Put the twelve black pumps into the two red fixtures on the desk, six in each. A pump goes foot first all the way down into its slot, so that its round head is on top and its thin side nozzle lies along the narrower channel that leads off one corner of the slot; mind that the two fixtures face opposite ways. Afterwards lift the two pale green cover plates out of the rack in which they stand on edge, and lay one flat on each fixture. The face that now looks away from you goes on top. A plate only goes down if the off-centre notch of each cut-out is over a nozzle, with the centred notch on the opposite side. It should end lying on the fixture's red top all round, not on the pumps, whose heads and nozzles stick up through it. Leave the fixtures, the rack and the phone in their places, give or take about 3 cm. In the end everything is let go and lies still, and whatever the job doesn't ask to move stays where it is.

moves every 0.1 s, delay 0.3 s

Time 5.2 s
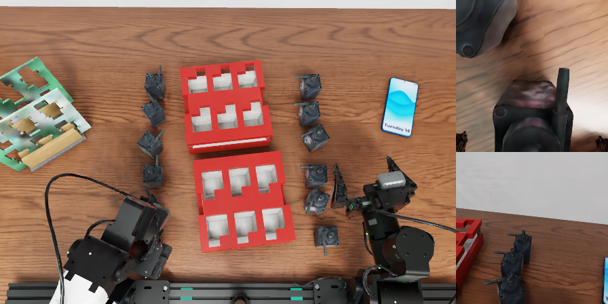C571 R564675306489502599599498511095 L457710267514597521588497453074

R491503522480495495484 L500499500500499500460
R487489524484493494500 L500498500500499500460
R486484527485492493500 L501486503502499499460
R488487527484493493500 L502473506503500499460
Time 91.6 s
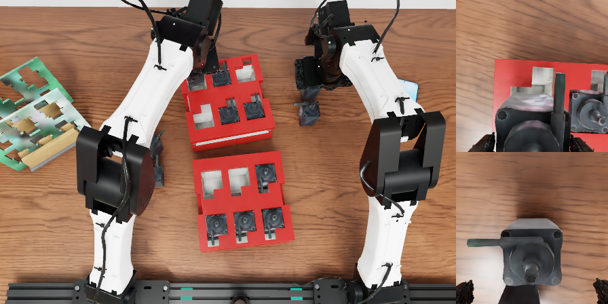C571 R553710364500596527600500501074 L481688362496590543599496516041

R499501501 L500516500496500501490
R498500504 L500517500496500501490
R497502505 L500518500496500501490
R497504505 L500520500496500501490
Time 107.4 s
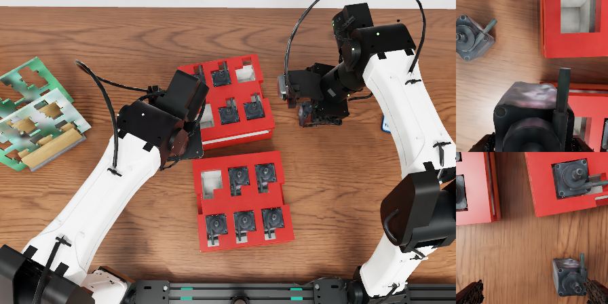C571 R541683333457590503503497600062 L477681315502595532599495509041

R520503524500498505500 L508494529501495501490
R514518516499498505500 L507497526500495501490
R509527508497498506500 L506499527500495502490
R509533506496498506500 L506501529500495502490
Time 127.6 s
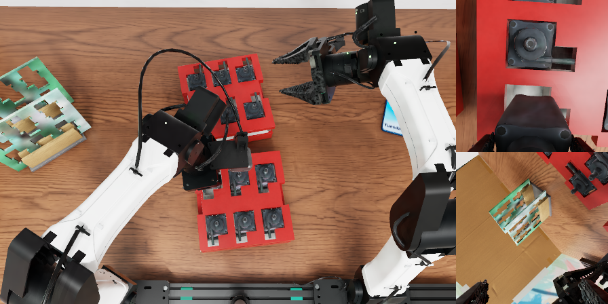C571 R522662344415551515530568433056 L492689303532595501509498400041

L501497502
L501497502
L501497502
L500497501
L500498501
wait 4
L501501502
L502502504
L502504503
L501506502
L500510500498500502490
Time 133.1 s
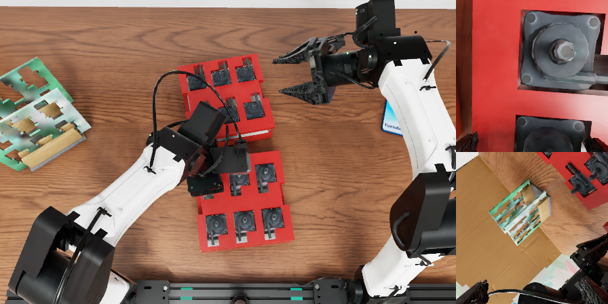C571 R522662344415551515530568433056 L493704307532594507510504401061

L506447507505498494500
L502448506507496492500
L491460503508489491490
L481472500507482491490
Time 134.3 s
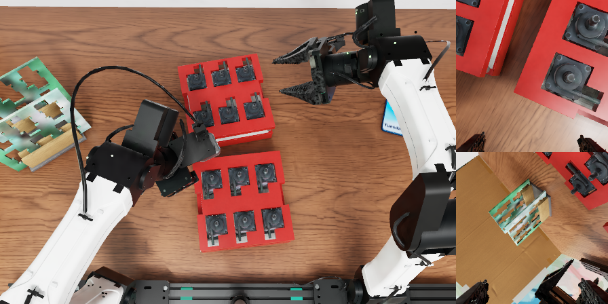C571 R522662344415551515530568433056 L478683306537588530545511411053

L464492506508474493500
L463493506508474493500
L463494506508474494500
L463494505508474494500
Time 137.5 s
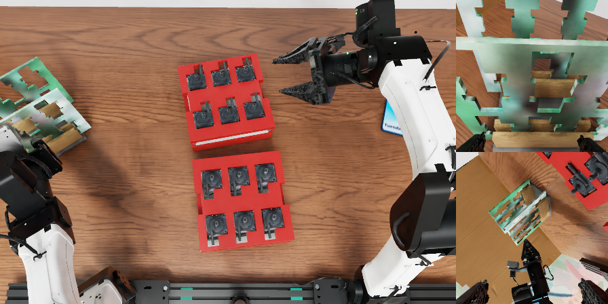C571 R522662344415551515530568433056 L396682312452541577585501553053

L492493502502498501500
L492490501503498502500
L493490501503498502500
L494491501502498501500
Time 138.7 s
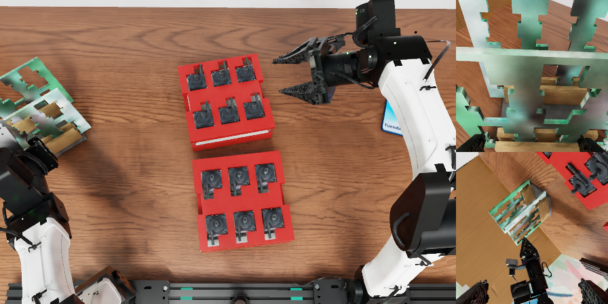C571 R522662344415551515530568433056 L394682314450540577584501554053

hold
L494503506
L490507510499500501500
L490508510
L492508509
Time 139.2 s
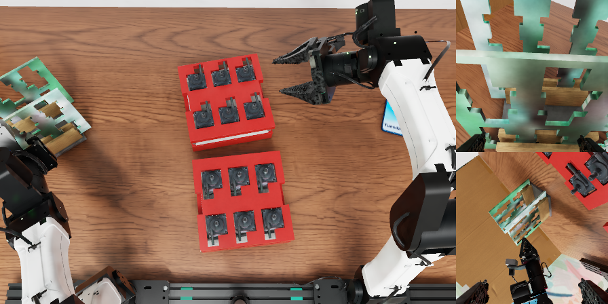C571 R522662344415551515530568433056 L393682314450540577584501555053

L492504509
L492504509
L495504507
L496504507
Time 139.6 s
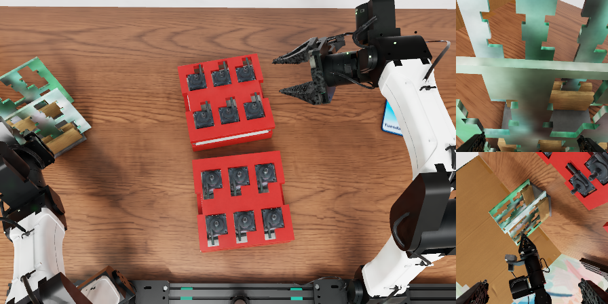C571 R522662344415551515530568433056 L391685317449541576583501555053

L496503507
L495503508
L497503506
L497503505
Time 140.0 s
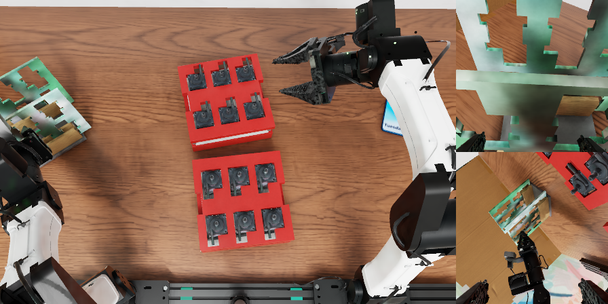C571 R522662344415551515530568433056 L389686319449541576583501556053

L498502505
L498502504
L499501503
L499501502
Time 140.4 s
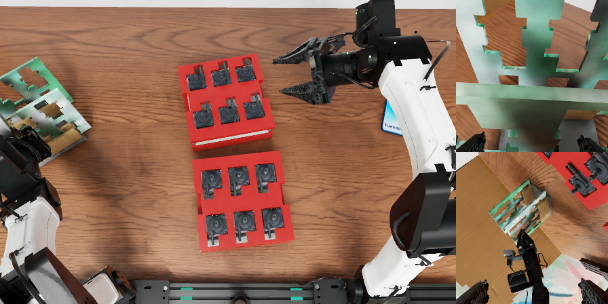C571 R522662344415551515530568433056 L388687320449541576583501556053

hold
hold
hold
hold
hold
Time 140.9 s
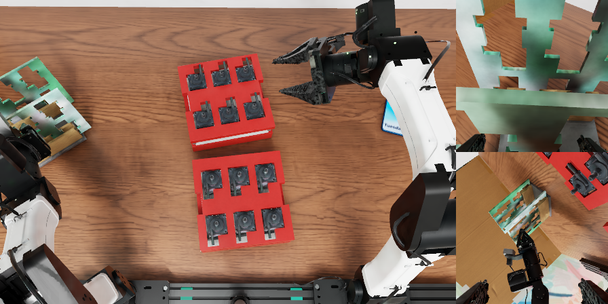C571 R522662344415551515530568433056 L387687321449541576583501556053

hold
hold
L501500500500500501460
L501500500500500501460
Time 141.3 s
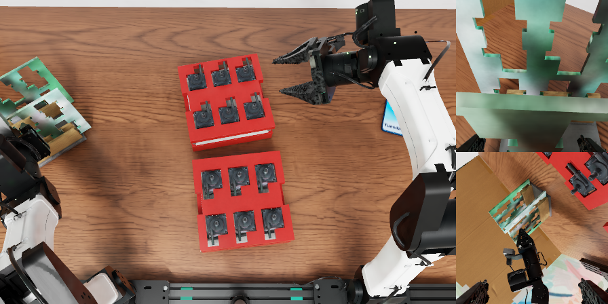C571 R522662344415551515530568433056 L387687321449540576583502555053

L501501499500500500469
L501501499500500500474
L501502499500500500474
L501501499500500500474
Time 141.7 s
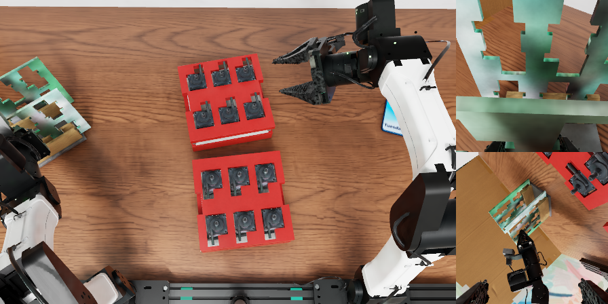C571 R522662344415551515530568433056 L387687321449540576584502555027

L501502499
L501501499
L501493499
L501484499
L501473500
L500463501
L499453502503500502490
L499446504505500503490
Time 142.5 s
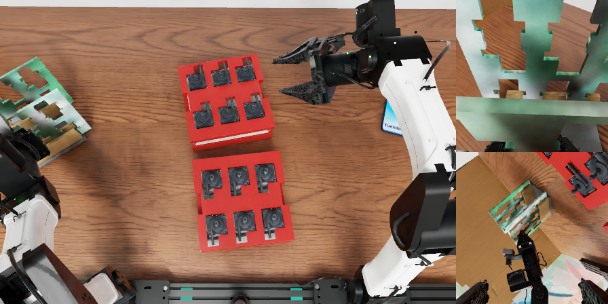C571 R522662344415551515530568433056 L387686321449542575584502555027

L504446506507508506490
L510450507509515509490
L518454509510521511490
L526454512510526513490
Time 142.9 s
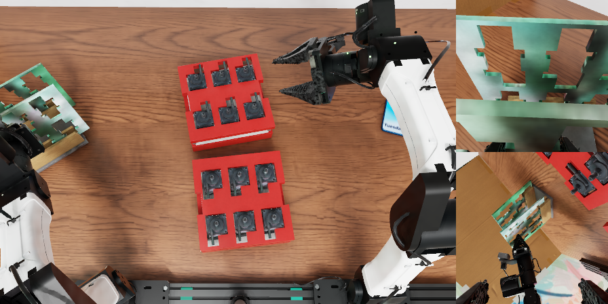C571 R522662344415551515530568433056 L388679320450545574584503555027

L536455515511530514490
L541461514510530514490
L542469510508529513490
L545476508507528513490
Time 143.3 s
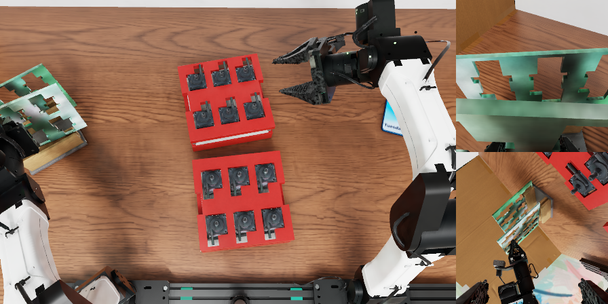C571 R522662344415551515530568433056 L390671321459537583591508541027

L548478507507528513490
L550478505508528514490
L553478504508528514490
L554479503508528514490
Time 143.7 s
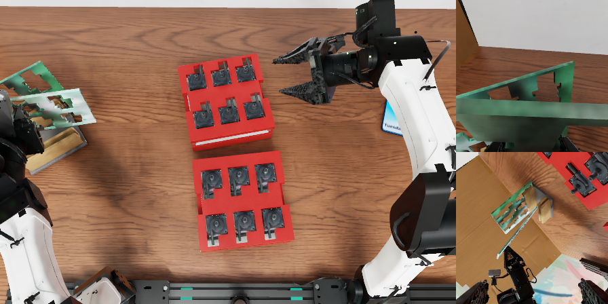C571 R522662344415551515530568433056 L399663325478527594597518517027

L555480501509527514490
L555481499509527514490
R494499495499497501500 L556482496509526513490
R487498490497494501500 L556483494509526514490
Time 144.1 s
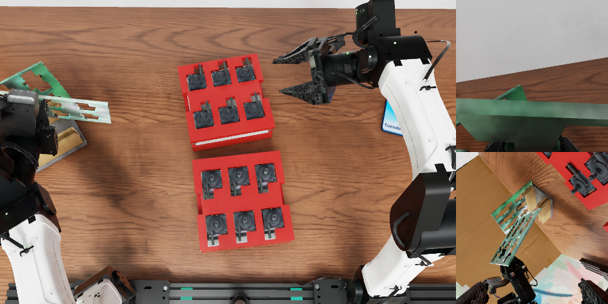C571 R522662344415551515530568433056 L414658328502518598594532492027

R476496483496489503500 L556484492510526513490
R466492480498485504500 L555485490511526513490
R471493487501487505500 L540489491508519509490
R470494487501487506500 L536490489507517508490
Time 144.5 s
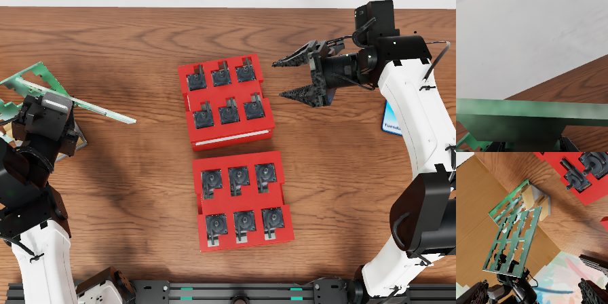C571 R521662341415552510532564430056 L429654328524512596585546473027

R468493485500486506500 L535490489507516508490
R462492481499484507500 L538490488508517508490
R459492480501483508500 L539490487509518508490
R459492480502484508500 L539491485509518508490
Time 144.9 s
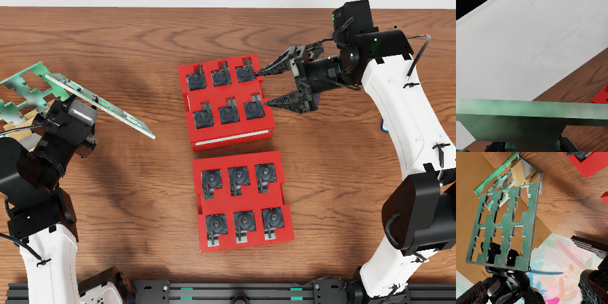C571 R512661335413550499538564433056 L438653327538509592576554463027

R459492480502484508500 L539492484508518508490
R472494487501489507500 L529492487507513506490
R474497489502491507500 L528492486507513505490
R475499490502492506500 L529494485507513505490
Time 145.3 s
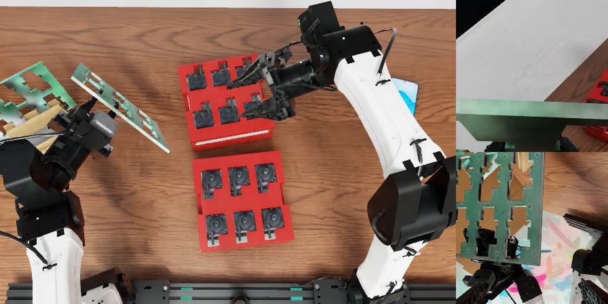C571 R498658326412545482546566441056 L450650325554506584563563455027

R473500489501492505500 L530494484507514505490
R475502489499493504500 L527494485507512505490
R480504493498495503500 L522494487506510504490
R483507496497497502500 L519495488505509503490
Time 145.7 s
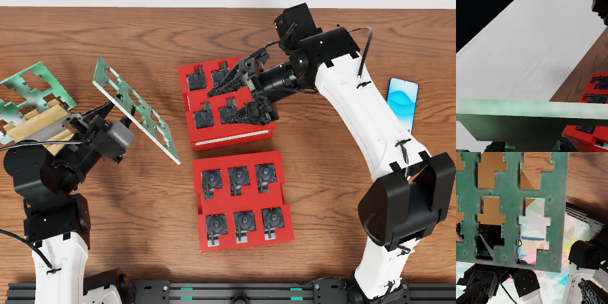C571 R491657322412542477547570447056 L457649323562505579556568452027

R485508497496499501500 L516495489504508502490
R487510495494499500500 L514495490504507502490
R489511493493499499500 L513495490504506502490
R490509494495499500500 L513495490504506502490
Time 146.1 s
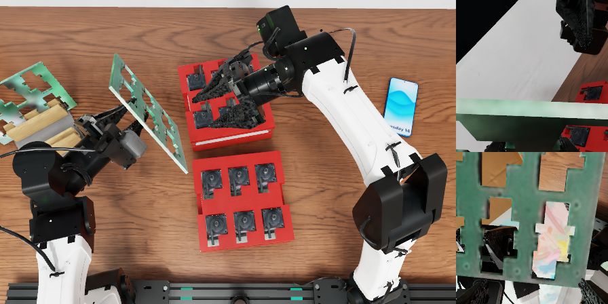C571 R486656320412540475547574452056 L462649320568504573549572451027

R489508494495499500500 L513496490504506502490
R492506494495499500500 L511496491503506501490
R494504494496499500500 L509496492503505501490
R497504495497499500500 L507496493502504501490
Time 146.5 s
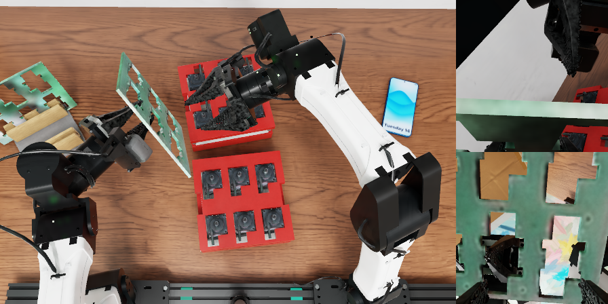C571 R482658320412540474547573451056 L465648319571504571546574451027

R497503496 L506497494502503500490
R497502496 L506497494502503500490
R497502496 L505497494
R498502496 L504497495
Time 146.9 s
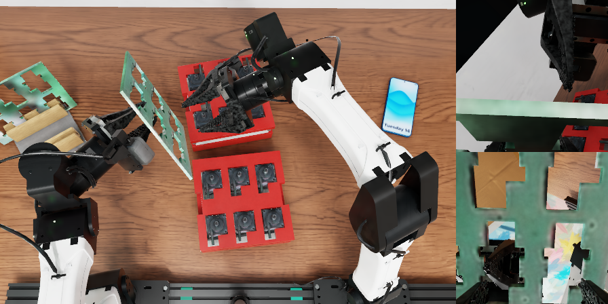C571 R481659319412539473548572450056 L466648319572503569544575451027

R499501498 L503498497
L502499498
hold
hold
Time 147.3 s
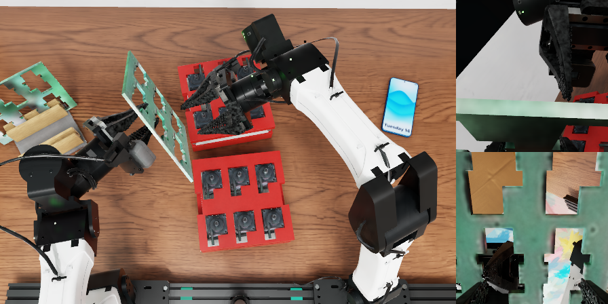C571 R481659318412539472548571449056 L467647318574502568543576451027

hold
hold
R492505498499501498500
R485508496498502497500
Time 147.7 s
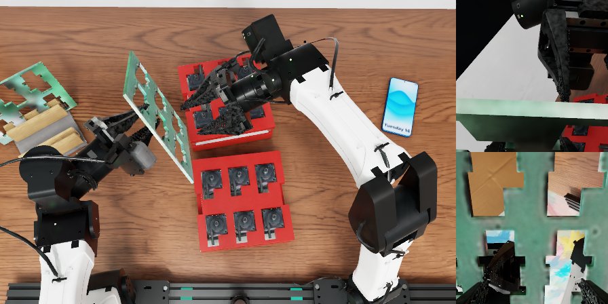C571 R481659318412539472548571449056 L468647317574502567542576451027

R486509494496502496500
R489509494496503495500
R492506498498504496500
R492505497499503496500
R495502497499503497500
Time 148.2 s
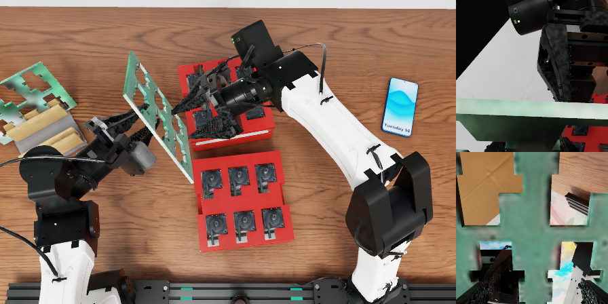C571 R476661317412538471548571449056 L468647317574502567542576451027

R495500498500503498500
R496500498501503498500
R495499497501502498500
R497497498502502498500
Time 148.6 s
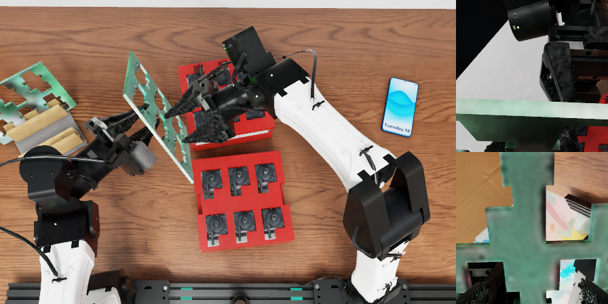C571 R473664316413539471549569446056 L468647317574502567542576451027

R498496499502502499500
R498497500503502499500
R499497500502502499500
R500496499502502499500
